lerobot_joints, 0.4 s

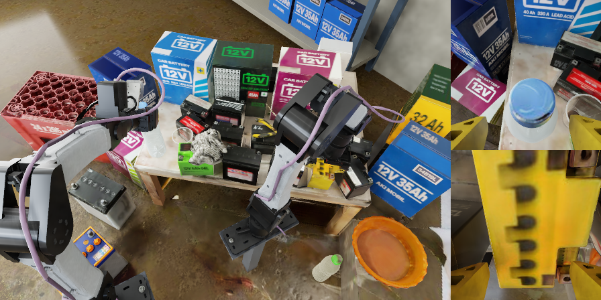R joints -76 99 57 -48 0 -36, 67 -480 94, 0 2 -100, -65 -76 -1, 62. L joints -31 98 67 -7 0 0, 411 -44 226, 66 -41 -63, -53 -85 0, 63. Camera -204 2 850, 51 -27 -82, -47 -88 0
{"right_j1.pos": -75.7, "right_j2.pos": 99.0, "right_j3.pos": 56.5, "right_j4.pos": -48.4, "right_j5.pos": -0.1, "right_j6.pos": -35.7, "right_grip.pos": 66, "left_j1.pos": -31.3, "left_j2.pos": 98.2, "left_j3.pos": 66.5, "left_j4.pos": -7.2, "left_j5.pos": 0.5, "left_j6.pos": -0.1, "left_grip.pos": 66}

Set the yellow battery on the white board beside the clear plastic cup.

{"right_j1.pos": -75.9, "right_j2.pos": 100.5, "right_j3.pos": 55.3, "right_j4.pos": -45.7, "right_j5.pos": -0.5, "right_j6.pos": -36.5, "right_grip.pos": 66, "left_j1.pos": -31.5, "left_j2.pos": 100.8, "left_j3.pos": 68.9, "left_j4.pos": -5.1, "left_j5.pos": -0.1, "left_j6.pos": 0.2, "left_grip.pos": 66}
